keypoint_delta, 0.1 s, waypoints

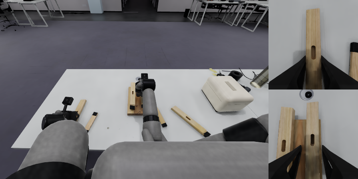R 65 553 499, 0 83 56, 100 0 0, 50. L -358 593 341, 4 82 57, 100 0 -8, 34. Base. Camera 613, 0 72 69, 100 0 0

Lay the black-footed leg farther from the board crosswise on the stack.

R510482508495496504505496504 L501495499488502499516502497 B500500500
